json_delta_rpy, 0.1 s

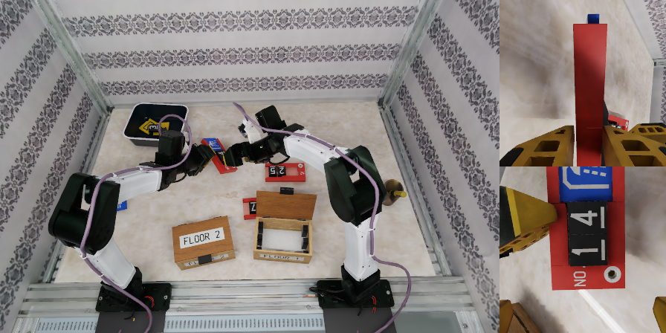R 381 15 116, 12 73 -67, 50 -63 -59, 90. L 411 105 101, 61 -56 -56, 19 -58 79, 16. Camera -167 -41 893, 56 2 -83, -1 -100 -3

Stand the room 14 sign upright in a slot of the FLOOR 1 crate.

{"right": {"position": {"x": -0.1, "y": 0.0, "z": -0.3}}, "left": {"grip": 0.06}}
